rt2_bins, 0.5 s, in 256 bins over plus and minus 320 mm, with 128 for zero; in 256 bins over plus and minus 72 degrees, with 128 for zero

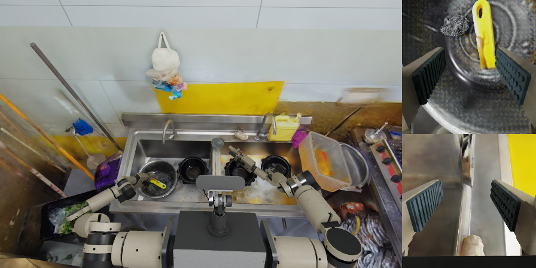R 623 -105 16, 70 71 -10, 7 7 100, 50. L 468 404 -136, 38 -32 -87, -67 56 -50, 50. Camera -103 46 1269, 56 3 -83, 4 -100 -1

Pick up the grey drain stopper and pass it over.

0 131 131 128 128 128 128 86 128 128 128 128 128 128 85
